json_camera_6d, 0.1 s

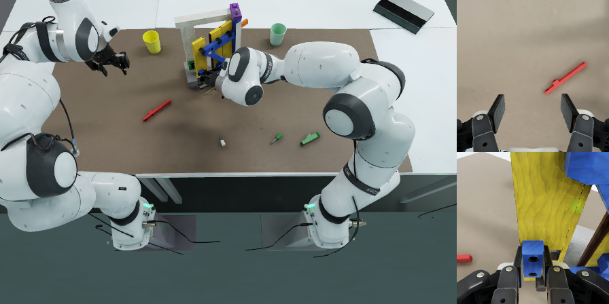R -106 -321 1094, -55 -42 72, 77 -59 25, 22. L -425 -299 1003, -1 30 95, 100 -8 4, 69. Camera 1034, 0 -40 -92
{"right": {"position": [-0.106, -0.321, 1.094], "rotation": [-0.321, -0.690, -0.649, 0.768, -0.590, 0.248], "gripper": 0.022}, "left": {"position": [-0.425, -0.299, 1.003], "rotation": [-0.086, -0.951, 0.298, 0.996, -0.078, 0.036], "gripper": 0.069}}

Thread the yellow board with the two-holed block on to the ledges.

{"right": {"position": [-0.102, -0.325, 1.096], "rotation": [-0.321, -0.690, -0.649, 0.767, -0.591, 0.249], "gripper": 0.000}, "left": {"position": [-0.425, -0.299, 1.003], "rotation": [-0.086, -0.951, 0.298, 0.996, -0.078, 0.036], "gripper": 0.069}}
